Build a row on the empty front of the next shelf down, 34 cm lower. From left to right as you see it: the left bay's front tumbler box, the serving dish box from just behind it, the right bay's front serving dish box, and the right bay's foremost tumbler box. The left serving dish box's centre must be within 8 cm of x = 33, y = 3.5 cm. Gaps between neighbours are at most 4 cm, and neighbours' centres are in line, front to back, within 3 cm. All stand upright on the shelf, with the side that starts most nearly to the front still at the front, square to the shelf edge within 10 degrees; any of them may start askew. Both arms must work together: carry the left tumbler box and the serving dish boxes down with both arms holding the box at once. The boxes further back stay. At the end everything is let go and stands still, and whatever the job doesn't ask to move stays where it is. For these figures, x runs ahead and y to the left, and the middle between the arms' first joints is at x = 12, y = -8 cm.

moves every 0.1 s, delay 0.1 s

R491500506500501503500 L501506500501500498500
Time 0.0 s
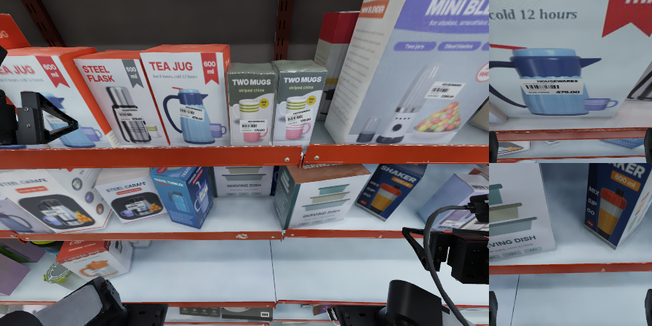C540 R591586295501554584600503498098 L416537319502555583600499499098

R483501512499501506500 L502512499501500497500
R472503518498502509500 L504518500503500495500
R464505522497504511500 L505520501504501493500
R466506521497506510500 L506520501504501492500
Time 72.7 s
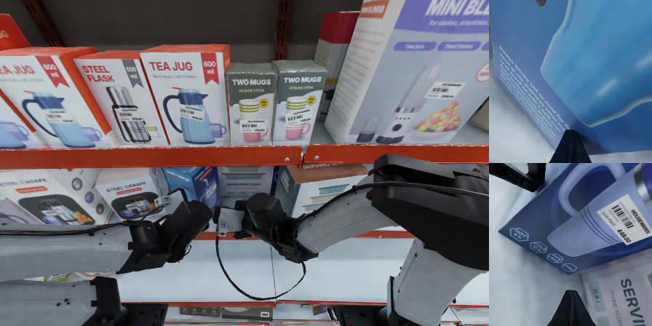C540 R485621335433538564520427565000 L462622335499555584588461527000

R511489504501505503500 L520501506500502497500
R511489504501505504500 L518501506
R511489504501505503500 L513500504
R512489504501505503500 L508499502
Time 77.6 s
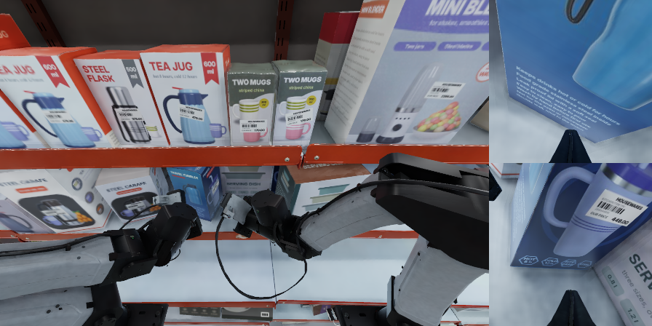C540 R487621336432538563546455577000 L459623333509554583595470509002

R496507505478509517500 L501502502500518510520
R495505506478510517500 L502502502501518509515
R495504507478510517500 L503502502501518509527
R495505507478510517500 L503502501501518510518
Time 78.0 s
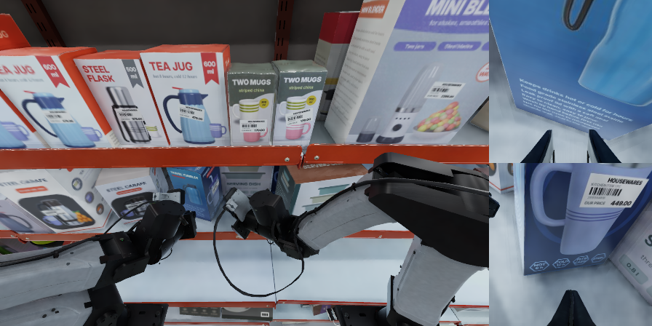C540 R486622336431540561558479579000 L457624334515555583598479497028

R496506507478510517500 L503501502501518510526
R496506507478510516500 L504500502502519509518
R496506506478510516500 L504500502503519509527
R495505506478510516500 L504501501503519509519
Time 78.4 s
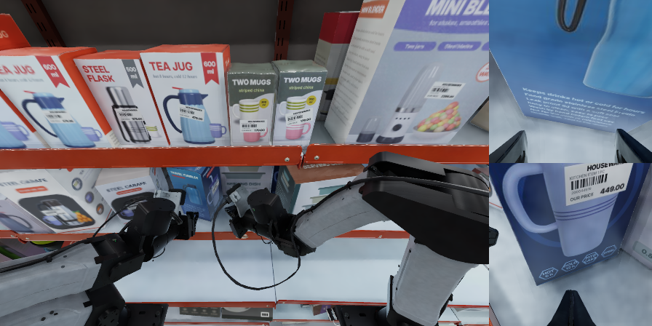C540 R484623336430541559566504575000 L455624335519555581598489484064

R495506507478511516500 L504501501502519509525
R495506507478511516500 L505501502502518508517
R496506507478511516500 L505501502503519508510
R496506507478511516500 L505502501503519508500
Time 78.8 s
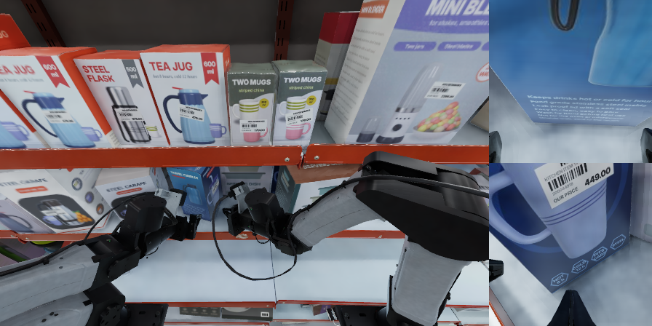C540 R482624336429541557570529566000 L453625336524556580596498472094

R496505507478511516500 L505503500502519509500
R496506507478511515500 L506502501503519508500
R496505507478511515500 L506501502504519508500
R496506507478511515500 L506501502504520507500
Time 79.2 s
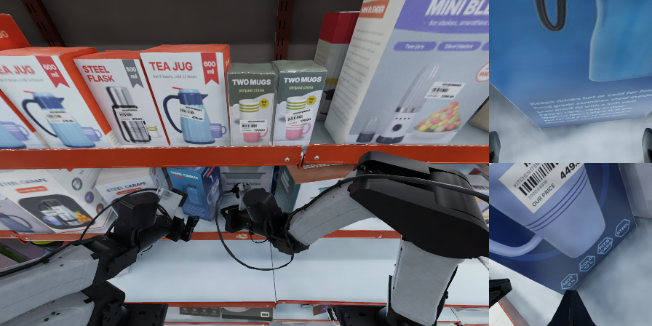C540 R481625336428542555569552551000 L452625337529555578591507460095

R496506508478511515500 L506502500504520507500
R496506508478511515500 L507502500504520507500
R496506508478511515500 L509503500505520506500
R496506507478511515500 L509502502506520505500
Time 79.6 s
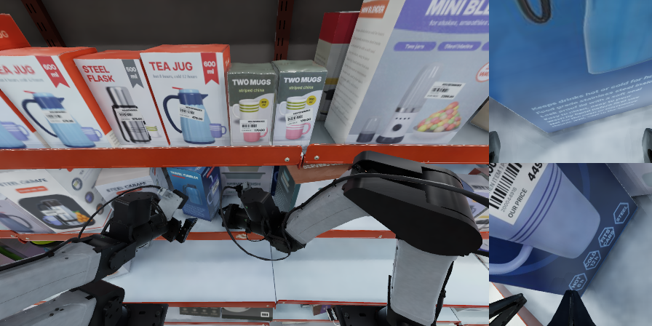C540 R479626337427542554564570532000 L451626338535556575584516449095

R496506507479511514500 L510503502505520505500
R497506507480511513500 L511504501505520504500
R498505508483509511500 L512501501506518502500
R498505507486507509500 L511499501505515501500
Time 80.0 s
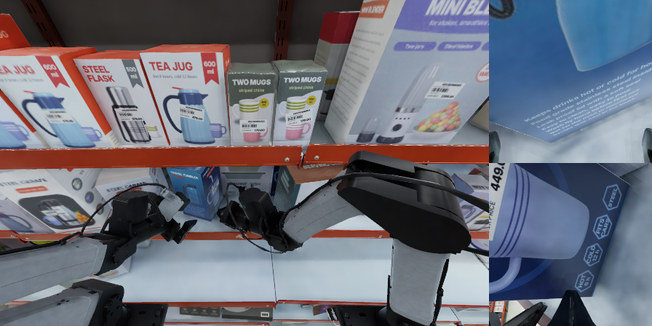C540 R478627337426542553555583511000 L451628339542555572575523439095

R499504507491505506500 L510500499503512500500
R500504507495504503500 L508499499502508499500
R501503507497503501500 L507497500502506499500
R501503507 L505497500502505498500
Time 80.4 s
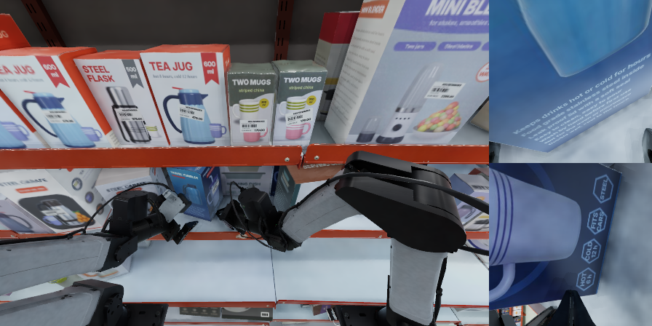C540 R477627337426543552551586501000 L452629339546554570570526434095

R501502507 L505497500501505498500
R501502507 L505498500501504498500
R501502507 L505498499501504498500
R501502508 L505499499500504498500
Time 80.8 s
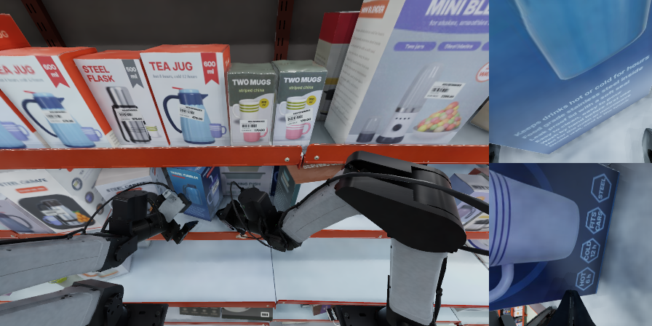C540 R477628337426543552550586500000 L453628339547554570570527433095

R500502507 L505499499501504498500
R501502506 L505498499501504498500
R501504505 L505499499500504498500
R501504505 L505498500500504498500
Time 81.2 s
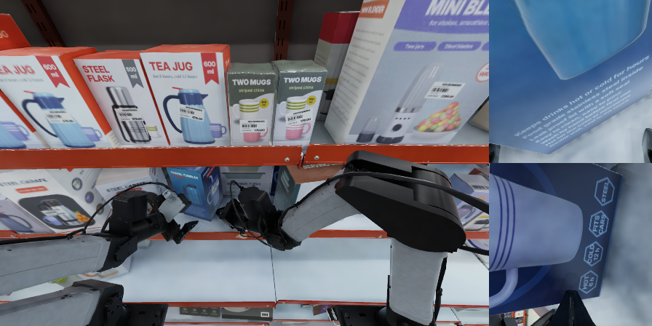C540 R477627338426543552550587500000 L453628339547553571570527434095

R501504505 L505498500500504498500
R502504505 L505498500500504498500
R502504505 L505498500500504498500
R502504505 L505498500500504498500
R502504505 L504498500501503499500
R502504505 L503497501
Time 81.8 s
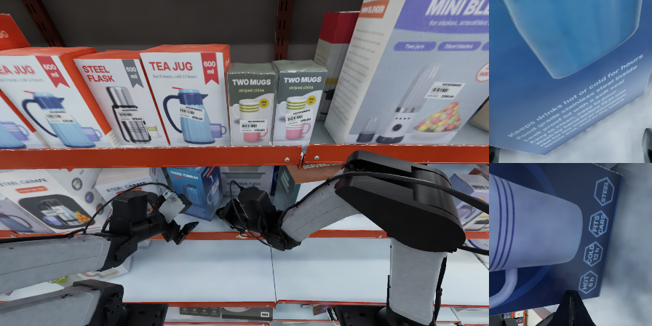C540 R477627338426543552550587500000 L453629339549554569569526432095

R501503504 L501497502
R500501502 L501497502
L501497502
L501497502
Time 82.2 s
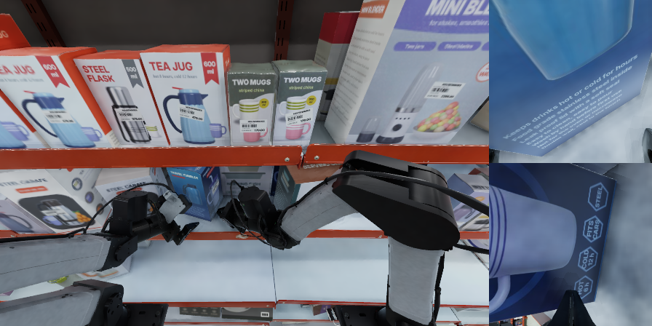C540 R477628339427543553551586500000 L454629338549554568568525431095

L500497502
R496499506501500501500 L504497506502501497500
R492499512 L507498509503502495500
R487492510502498504500 L517500502501508492500
R483485505503496506500 L526500492499514490500
R483483498503494506500 L529498485498517490500
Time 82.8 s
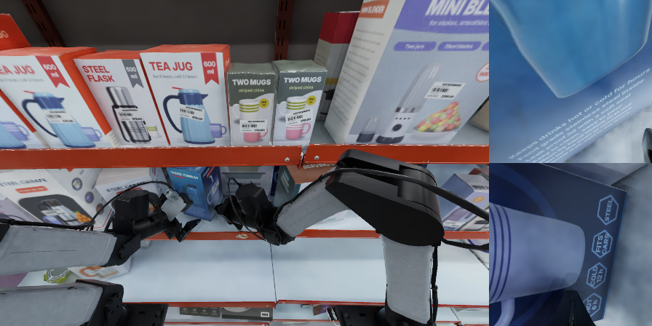C540 R475627342426541553549587500000 L455629341552549570567526431096

R485483496503494506500 L530496480497518490500
R489481494503494506500 L530493477497520489500
R493480494503494506500 L530491475498522488500
R498480491503494506500 L532489471497526487500
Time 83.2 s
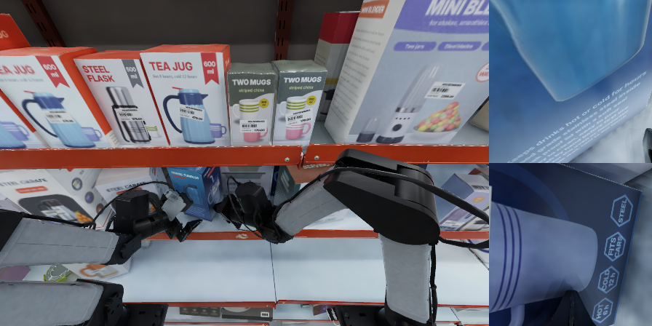C540 R474627342425540552547588501000 L456629341556548568566523429096

R502480488503494506500 L534486466497529486500
R508480483503494505500 L537487461497530489500
R512480479503493504500 L539489457498530493500
R512480477502492504500 L541490458500525499500
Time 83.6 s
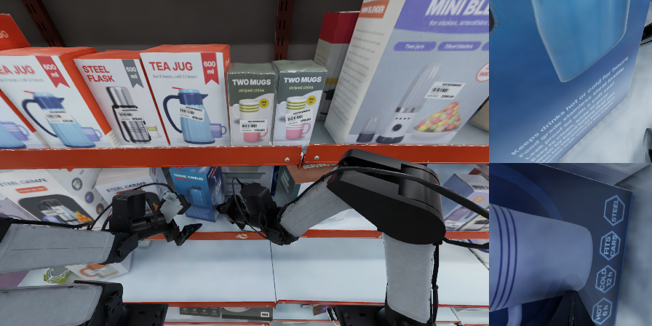C540 R478627341424540552547588500000 L458628336564549559560517422097

R510480476503492504500 L542490462501519504500
R505480476503491505500 L540489469503514505500
R499480474503490505500 L536487476503509503500
R492480474503489505500 L531487481503507500500
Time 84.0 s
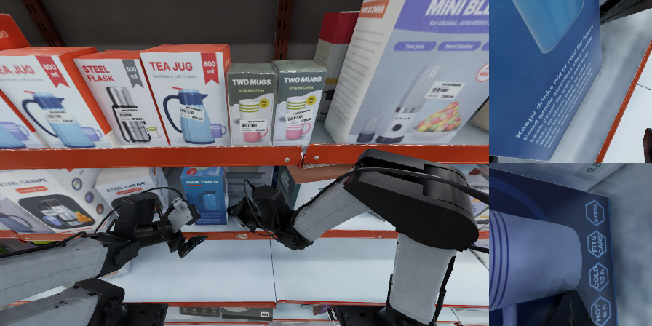C540 R486628339426542553548588498000 L465629328563557553551521417097

R489480474503488505500 L527486484502507498500
R491484478502490504500 L518490491502504498500
R495489482502492502500 L510493496501502498500
R494489483502492502500 L509492498502502497500
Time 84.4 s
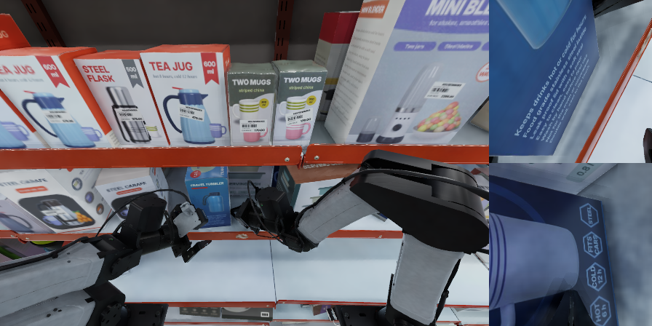C540 R488628338427542554549587497000 L467629325558560555553524419097

R497492485502494501500 L505494500502500498500
R501494487501496500500 L501496501502498500500
R503496489501497499500 L499497502502497501500
R503497490501497499500 L498497503502497501500
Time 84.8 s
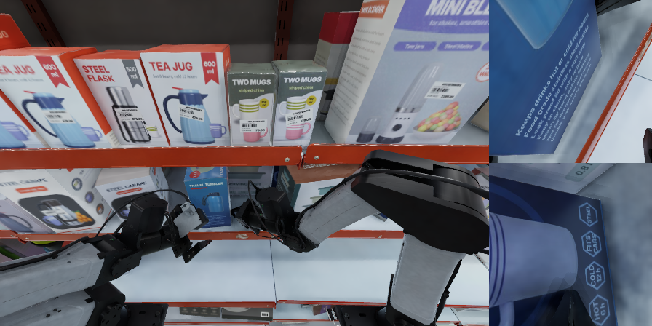C540 R489628338427543554549587497000 L467629325556561556554525419097

R505497489501497499500 L496498502501495501500
R507497487501497499500 L494499500501492502500
R509496487502497499500 L493499500501490503500
R509494487502497500500 L491500501500489504500
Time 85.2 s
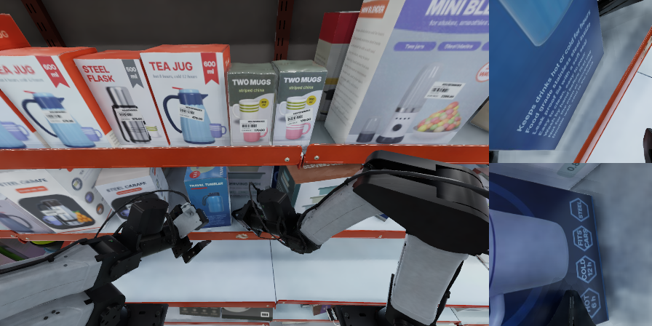C540 R490629337428544553550586496000 L467629325554561558555526421097

R507493489502498500500 L490501502500489504500
R504492491503498500500 L493498504501492502500
R502492493503498501500 L495496505502494500500
R502493493503498500500 L497496504502495500500
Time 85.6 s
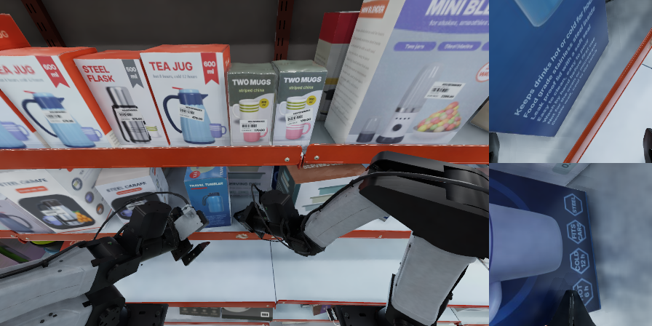C540 R492629335428545553551586496000 L465630324548564560559527424097

R502494493503498500500 L498496503502496499500
R502493494503498500500 L498496503501497499500
R502493493503498500500 L498497503501497499500
R502493493503498500500 L499497502
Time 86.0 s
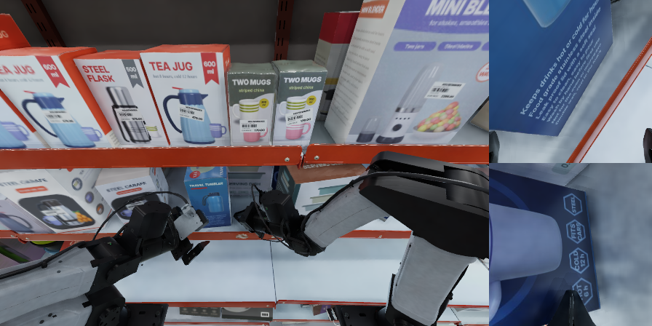C540 R492629335428545553551586496000 L465630325547564561560528425097

R502493493503498500500 L499497502
R502493493503498500500 L499497502
R502493493503498500500 L499497502
R500494495502498501500 L498497502
R499497497 L498497502
R500499498 L498497502
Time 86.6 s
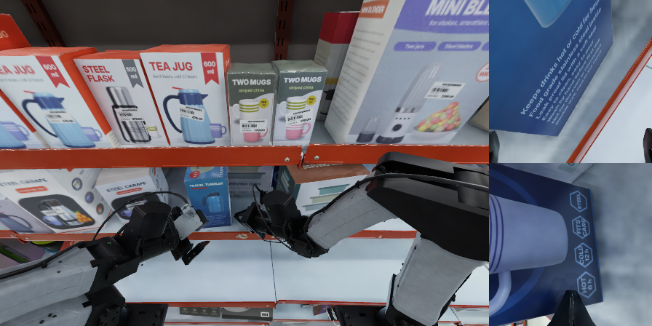C540 R492628334427544552550586498000 L465630325547564561560528425097

L499498502
L499498502
L498498502
L498498502
L498498502
L499498502
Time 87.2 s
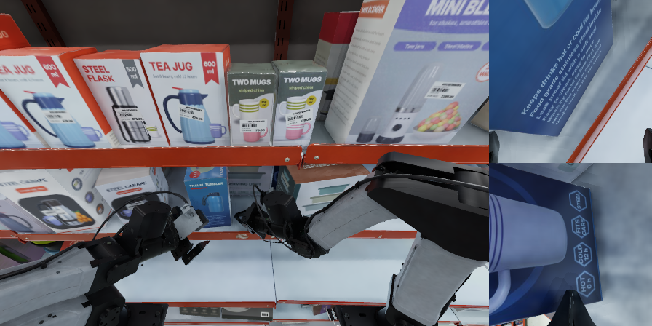C540 R492628334427544552550586498000 L465630325547564561560528425097

L499498502
L499498502
L499498502
R502497503502503498500 L497495501500495498500
R504494507504506497500 L496493500499493495500
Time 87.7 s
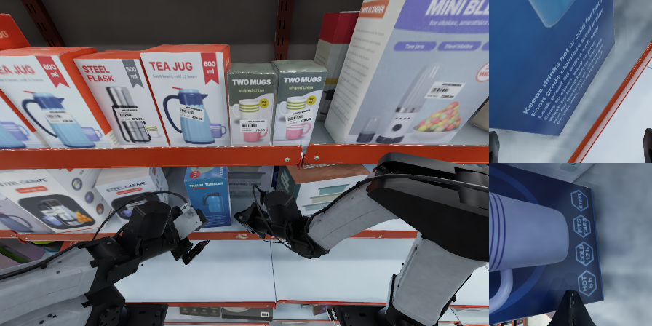C540 R492627334427543552550586499000 L464630325546564561561527426097

R505491511506511495500 L494487499499488490500
R506489515507517494500 L492484499497484487500
R506487516508520496500 L490483499496481484500
R505482518509522499500 L489484500495479482500
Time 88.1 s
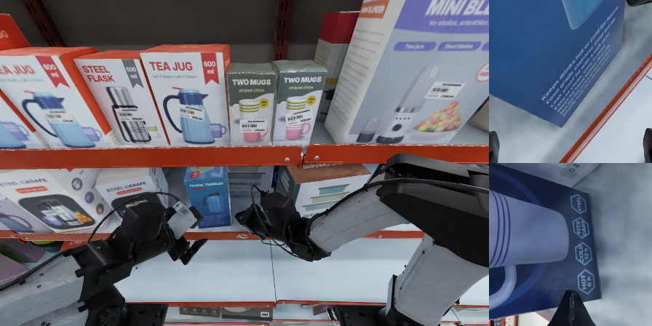C540 R493626333433545559555584499000 L462627323545562564570520432097

R506483516507523502514 L489482502496479480500
R507483514506523504506 L489483502496479480500
R508484512505523505509 L489484502495479480478
R508484511505523507505 L489485503495479479478
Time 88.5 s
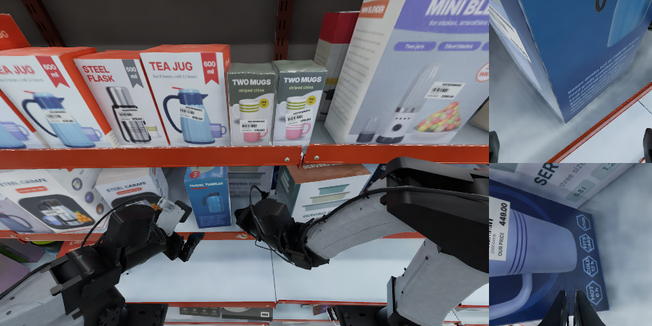C540 R493624334444541571556583496007 L459622323544556570583503445091

R508483510505522509517 L489484505495479479471
R509484509505522510513 L489483505496479478481
R509486509504520511518 L490481507496479478473
R509488508503519511512 L491478509498479476481
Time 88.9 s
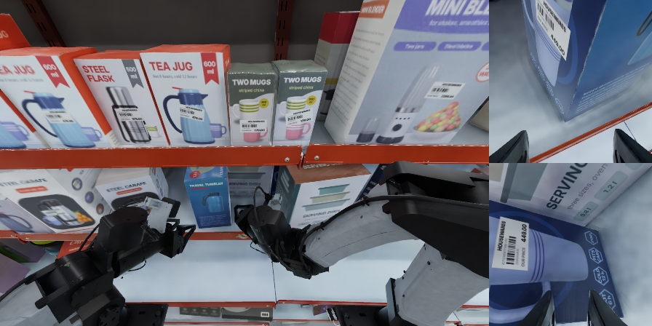C540 R495619334453533582549587492027 L457619322542552574590482461052

R509490507502517512517 L491481511497480477473
R507491507502516512512 L491483512496480478481
R506491507502514513516 L493483514497481477478
R505493507501513513510 L495481515498481476487
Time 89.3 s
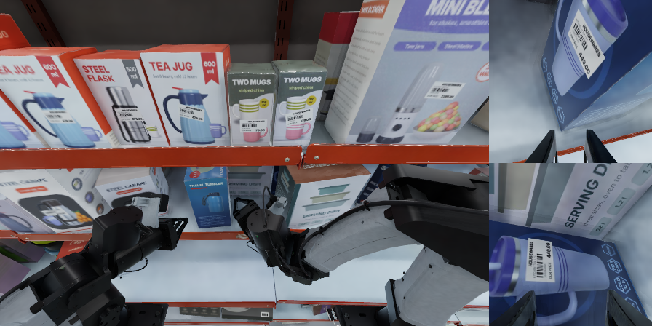C540 R496614335460524588536593491050 L455616324539548578590462478016

R504495508501511512507 L495481516498482476489
R502496508500510512500 L495483516498482476500
R500496508500508512500 L496483517498483476500
R498495509500507512500 L496484517498483476500
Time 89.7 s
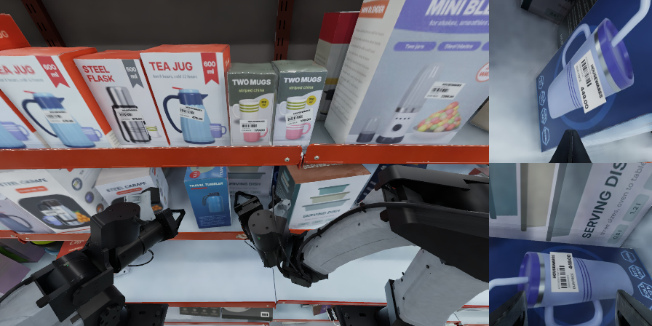C540 R496610336464517592522597491059 L455611329538541583580441492000

R496495509500505512500 L496485517498484476500
R496495510500503511500 L496485517499484476500
R495496512500501509500 L497485517500485475500
R494496514501499507500 L497486517499485475500
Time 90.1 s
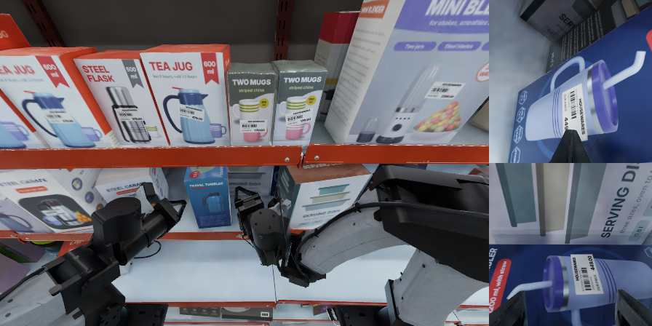C540 R495605336464510593509599493059 L456607334536532588564423502000

R491497518501495506500 L497489516499486475500
R489497521501491504500 L497490515499487475500
R487499520501489502500 L498491512499489478500
R486500517501488501500 L497495509498491483500
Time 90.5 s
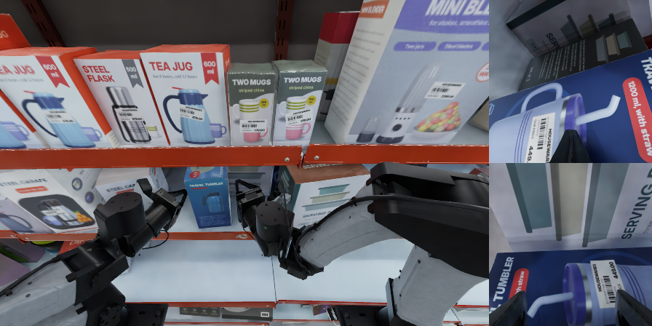C540 R495602341459504591501600496059 L456601339533522592542409507000

R486503513501489499500 L497496507499492487500
R487504511501490499500 L497495507500493489500
R489504510501492499500 L497496506501494491500
R489504511501493499500 L499496505501495492500
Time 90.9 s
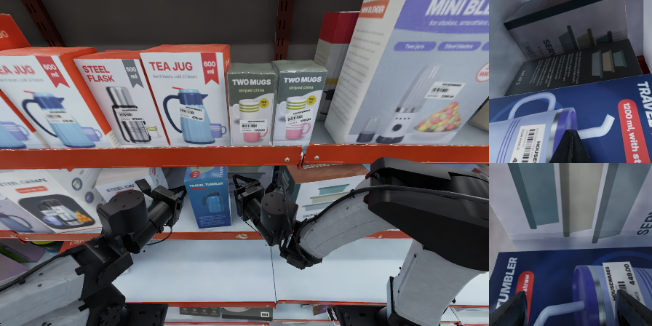C540 R492600344450502586500600498059 L456600341529519594528405511000

R490503512501493499500 L499496504500496492500
R491504512501493499500 L499498503500496493500
R493504510500495499500 L499497503501497495500
R494506508499497498500 L499498502500497497500
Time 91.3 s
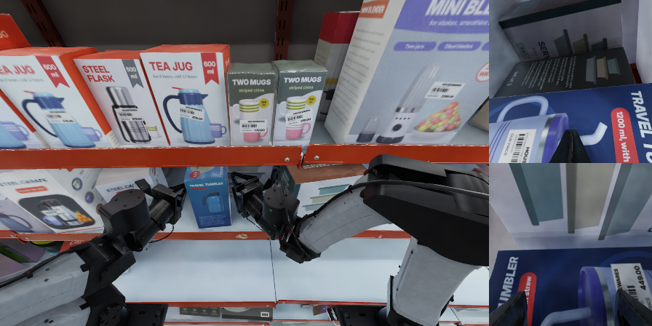C540 R491599346444500583500600499059 L456599342528517594521403511000

R495506507
R496506507
R498505508
R498505508
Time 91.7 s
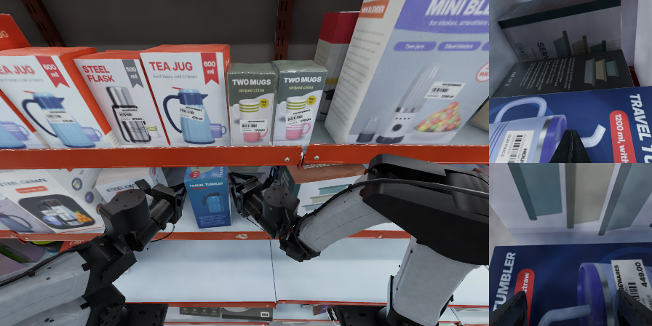C540 R490600345442501581500600499059 L456599343528516595519403511000

R498505508
R498505508
R498505508
R498505508
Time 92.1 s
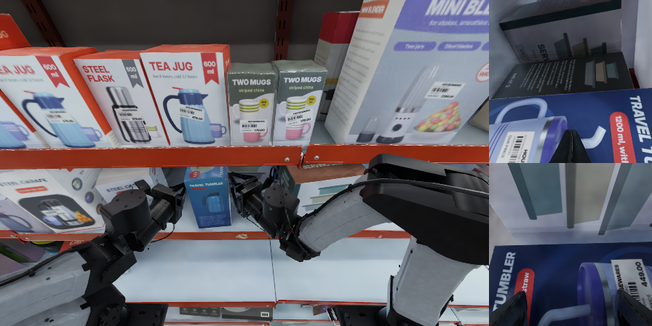C540 R490600345442501581500600499059 L456599343526516595519403512000

R499506507
R500507505 L501498500
R500504502 L501498500
L501498500
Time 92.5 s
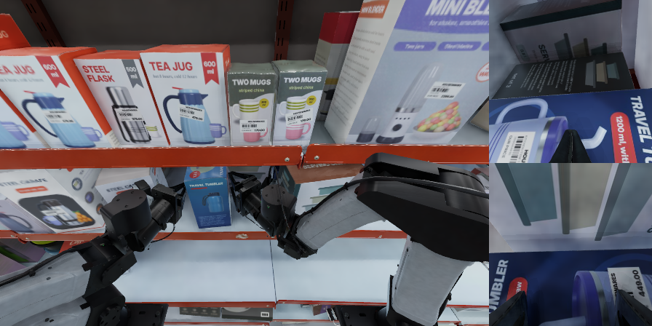C540 R490601347442502582501600498059 L456599343526517595519403512000

L500498501
hold
R498498500499501501500 L504498502500502496500
R496496500497502502500 L508496504499504491500
R495493499496503503500 L512495505499506487500
R496489499495503505500 L514493505498508485500
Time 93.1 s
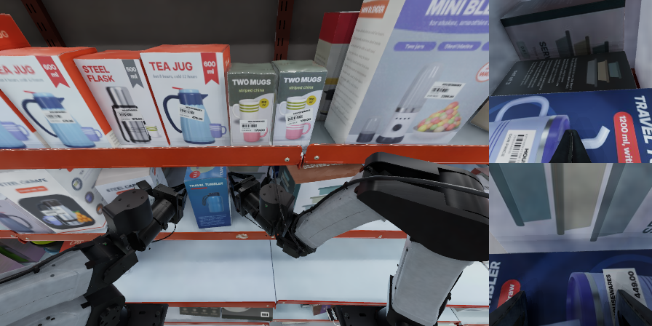C540 R489602348443505582503600496059 L457600343528517595516402513000

R486483488496497507500 L522490500498513486500
R475476477498489508500 L530485495499518488500
R476475477500488508500 L528485494501517491500
R470472472502484509500 L533479491504519492500
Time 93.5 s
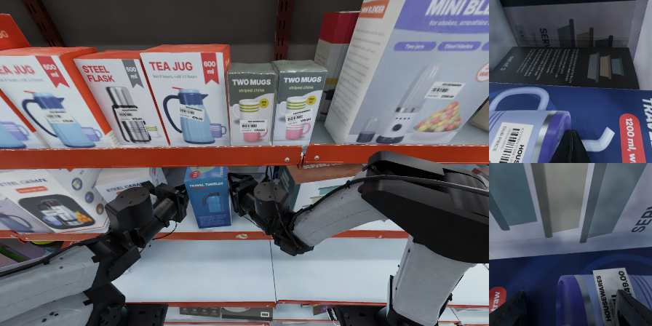C540 R488603348445510583504599491059 L459600344533518593507402516000

R463468465504479510500 L538474487506523493500
R464445466505481512500 L536452487508523488500
R464445466505481512500 L535452487508522488500
R464446467506481513500 L535453488509522488500
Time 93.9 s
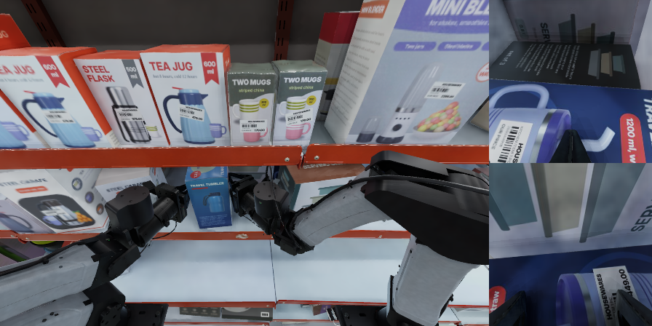C540 R488602348445510583504599490059 L460599344535518592504402517000

R464430467507483515500 L533437488511522485500
R464438466506483513500 L533445487509522487500
R465440466507482514500 L533447487510521488500
R465447465505482513500 L533454485509523491500
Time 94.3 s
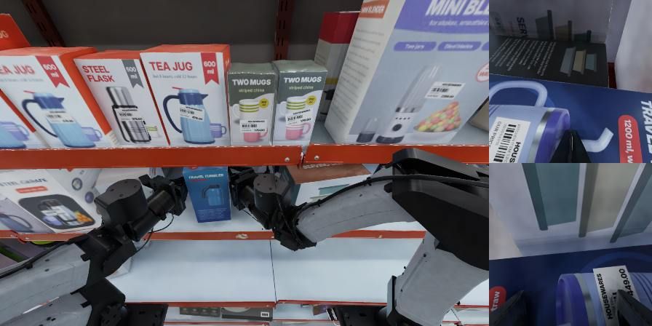C540 R488594349447507584500600492059 L460591345537511592497401513000

R465452464504482510500 L532461484507526494500
R466457463503482509500 L531464483507526496500
R467461462504481510500 L532465482508525496500
R468466458503481510500 L531469476508527499500
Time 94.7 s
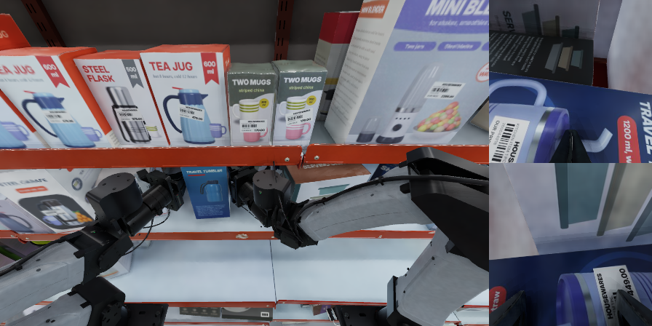C540 R488591348448506585500600492059 L460588345541510591495401513000

R468470453502481509500 L529472471508529502500
R469471444501481509500 L527471460509532504500
R471472437500481510500 L527471452509534506500
R473473431499480510500 L526473445510536508500
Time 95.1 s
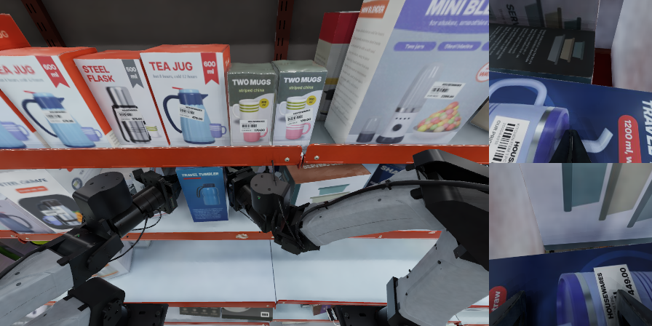C540 R487590343447507585500600492059 L458587340547514587500401516000

R474474429499481510500 L525473441510537509500
R475475429499480510500 L524474438511538511500
R476476430498481510500 L523476435511540513500
R479476444498482510500 L525475447512536509500
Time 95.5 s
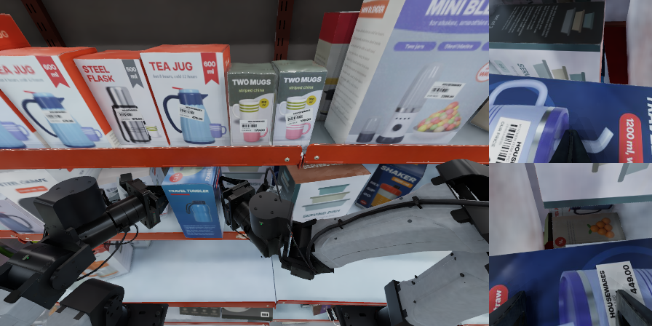C540 R484590328443508582501600491059 L455587328557524579515403518000

R478476447498482511500 L524476450512537509500
R476478446498481511500 L521481447509537510500
R471480441497479511500 L518481446510536511500
R469479442496478512500 L519477451514536509500
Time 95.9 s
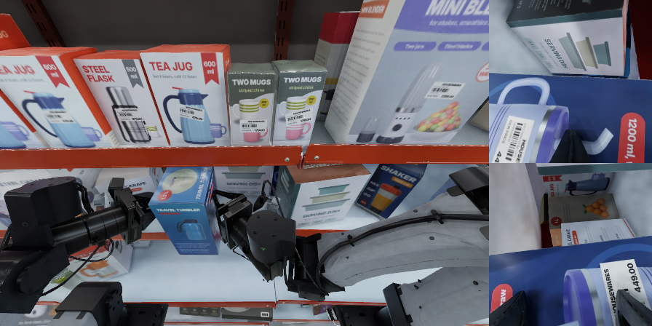C540 R481590317438509578502599490059 L453589317562538569533408521000

R468477448496478513500 L519473461516534507500
R467476452496478514500 L518473470518533505500
R467478458496478514500 L514476480518531505500
R465479462496479514500 L509480489519529506500
